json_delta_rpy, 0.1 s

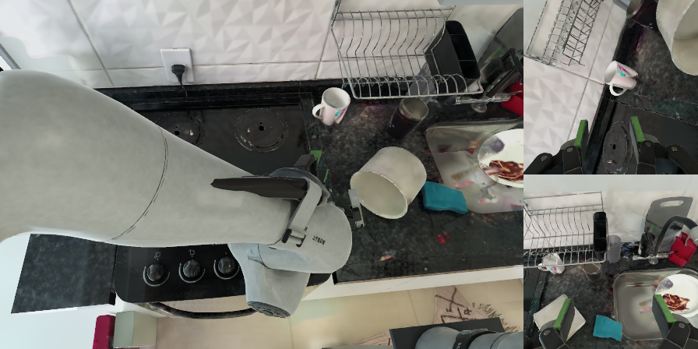R 347 -620 444, 83 1 -56, -1 -100 -2, 85. L 416 -198 172, 86 -44 -25, -42 -36 -83, 47. Camera 81 -6 776, 46 -9 -88, -10 -99 5

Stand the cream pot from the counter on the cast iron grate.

{"left": {"position": {"x": -8.8, "y": -11.3, "z": 0.3}, "rotation": {"roll": 1.9, "pitch": -0.8, "yaw": -1.7}, "grip": 0.55}}
